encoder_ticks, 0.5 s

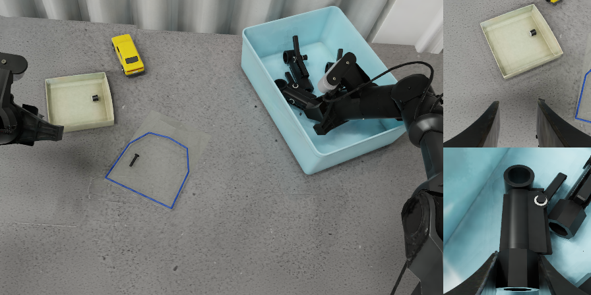R joints -14 118 -92 44 54 -82, 494 -278 44, 44 46 -77, 75 -67 3, 30. L joints -12 78 -72 0 50 1, 359 225 165, 59 -9 -80, -17 -98 -2, 27. Camera 0 -3 714, 50 -10 -86, -2 -99 11
1891,3394,1001,2549,2665,1114,30,1913,2936,1229,2043,2615,2056,27

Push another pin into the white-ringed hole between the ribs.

1893,3411,1003,2540,2685,1116,46,1913,2936,1229,2043,2615,2056,27
